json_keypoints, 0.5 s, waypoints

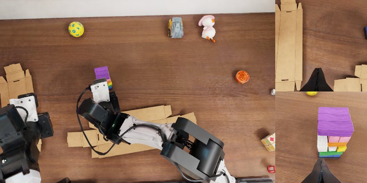R 352 152 88, 82 21 -53, 24 -97 -2, 0. L 237 325 188, 63 14 -76, 20 -98 -1, 0. Camera 33 30 896, 37 -1 -93, -3 -100 0
{"right": {"points": [253.6, 126.8, 152.1, 349.8, 161.8, 88.6, 354.6, 142.3, 88.3]}, "left": {"points": [160.9, 308.7, 279.4, 238.9, 315.2, 187.9, 234.8, 334.8, 188.0]}}

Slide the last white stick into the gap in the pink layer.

{"right": {"points": [262.3, 129.3, 146.8, 358.2, 163.0, 82.2, 362.9, 143.6, 82.2]}, "left": {"points": [160.7, 308.7, 279.5, 238.7, 315.3, 187.9, 234.6, 334.8, 188.0]}}
